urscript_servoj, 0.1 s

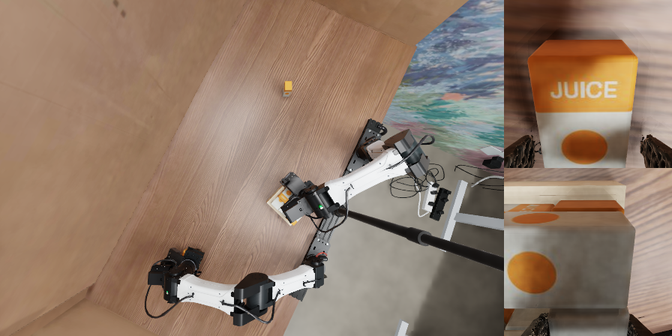R joints 58 105 82 -69 -1 77, 177 36 110, -1 1 -100, -32 -95 -1, 35. L joints 24 143 122 -69 0 18, 436 452 23, -1 0 -100, 12 -99 0, 61. Camera 366 72 964, 3 -6 -100, -90 -44 0
servoj([1.0208, 1.8311, 1.4346, -1.2124, -0.0241, 1.3422]) # right
rq_move(155) # right
servoj([0.4240, 2.4877, 2.1228, -1.2080, -0.0037, 0.3070]) # left
rq_move(84) # left

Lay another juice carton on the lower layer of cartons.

servoj([1.0213, 1.8264, 1.4367, -1.2127, -0.0220, 1.3426]) # right
rq_move(185) # right
rq_move(82) # left
